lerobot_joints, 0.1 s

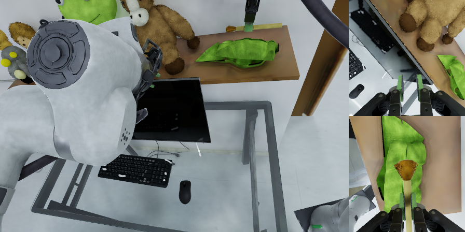R joints 24 -3 -14 -87 4 87 -50, 528 -269 526, 5 10 -99, 88 -48 -1, 12. L joints 5 -45 -38 -124 -13 126 -66, 385 52 562, 66 -10 -74, 42 -77 48, 26. Camera -27 -18 910, 61 8 -79, -18 -95 -24
{"right_j1.pos": 23.6, "right_j2.pos": -3.4, "right_j3.pos": -13.6, "right_j4.pos": -86.7, "right_j5.pos": 4.3, "right_j6.pos": 86.8, "right_j7.pos": -50.2, "right_grip.pos": 14, "left_j1.pos": 5.1, "left_j2.pos": -45.1, "left_j3.pos": -38.2, "left_j4.pos": -124.3, "left_j5.pos": -13.0, "left_j6.pos": 126.2, "left_j7.pos": -65.9, "left_grip.pos": 29}

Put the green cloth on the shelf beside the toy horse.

{"right_j1.pos": 24.2, "right_j2.pos": -4.0, "right_j3.pos": -13.4, "right_j4.pos": -87.0, "right_j5.pos": 4.0, "right_j6.pos": 87.0, "right_j7.pos": -48.5, "right_grip.pos": 0, "left_j1.pos": 4.7, "left_j2.pos": -47.0, "left_j3.pos": -36.5, "left_j4.pos": -123.5, "left_j5.pos": -15.1, "left_j6.pos": 125.5, "left_j7.pos": -64.5, "left_grip.pos": 30}
